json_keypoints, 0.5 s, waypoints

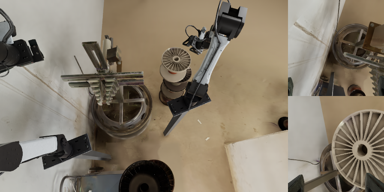R 359 -517 882, 64 29 -71, -42 -65 -64, 69. L 269 256 1265, 48 -1 -88, -2 -100 0, 98. Camera -181 10 1721, 36 -15 -92, -38 -93 0
{"right": {"points": [281.9, -551.3, 967.6, 377.4, -488.3, 910.2, 340.1, -545.8, 853.8]}, "left": {"points": [211.3, 256.9, 1370.5, 268.2, 197.1, 1265.2, 270.0, 315.3, 1265.4]}}

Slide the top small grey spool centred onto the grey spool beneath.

{"right": {"points": [148.0, -496.7, 784.9, 268.2, -452.8, 786.1, 240.4, -463.9, 702.8]}}
